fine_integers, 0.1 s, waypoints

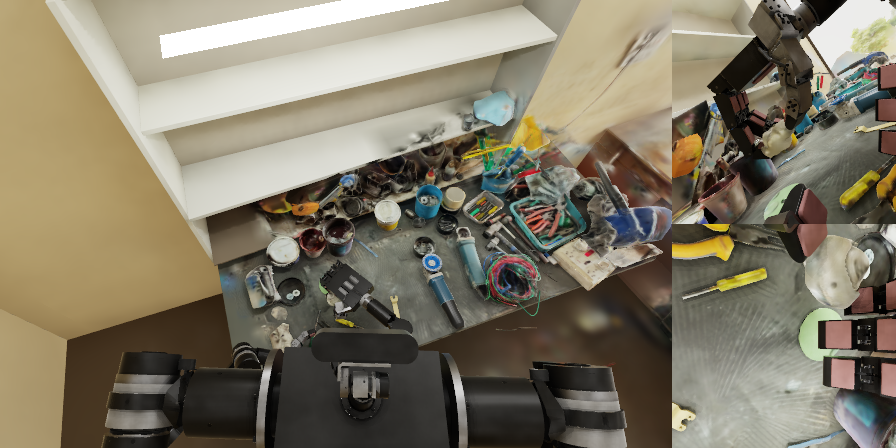R 424 72 141, -17 82 -54, 96 0 -29, 44, tips -28 91 160, -19 156 182, -38 153 136, -34 173 110. L 305 115 111, 58 -13 -80, -12 96 -24, 94, tips -27 -95 161, 13 -195 197, 5 -218 172, 4 -235 141. Camera -111 25 1467, 55 4 -84, 3 -100 -2
42353,7165,14063,-16756,-14309,-5803,4359,-2838,9084,16041,-1918,15586,18153,-3765,15274,13597,-3425,17264,11025,30527,11537,11067,-2564,25098,-2628,9427,-2693,-9541,16052,1263,-19508,19750,539,-21829,17179,383,-23531,14061

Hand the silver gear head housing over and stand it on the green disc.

42398,7245,14074,-16755,-14319,-5798,4257,-2873,9073,16054,-1998,15637,18204,-3769,15258,13583,-3419,17262,11023,32526,11604,12067,-2559,25112,-2669,8762,-2601,-9601,15981,464,-18880,19317,-291,-21152,16759,-383,-22860,13683
